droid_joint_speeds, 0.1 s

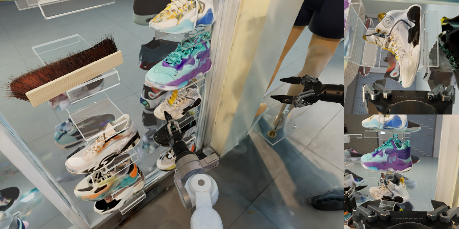R joints -97 62 71 134 40 -34 -24, 418 -324 748, 92 28 -28, 29 -96 -1, 103. L joints 44 -82 11 -79 70 20 -6, 643 -60 590, 95 -31 0, -2 -5 -100, 89. Camera 212 261 1159, 55 -45 -71, -63 -78 0

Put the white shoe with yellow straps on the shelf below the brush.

[0.00, 0.00, 0.00, 0.00, 0.00, 0.00, 0.00, 0.00, -0.44, 0.02, 0.32, 0.39, -0.37, 0.11, -0.14, 0.14]
